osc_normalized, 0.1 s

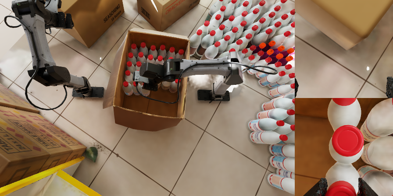R 7 37 169, 1 48 -88, 100 -1 0, 34. L 271 453 304, 45 2 -89, 2 -100 -1, 94. Camera -264 9 979, 24 1 -97, 3 -100 0

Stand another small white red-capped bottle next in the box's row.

[-0.017, -0.046, 0.083, -0.003, 0.013, -0.019, 0.00, 0.000, 0.000, 0.000, 0.000, 0.000, 0.000, -1.00]
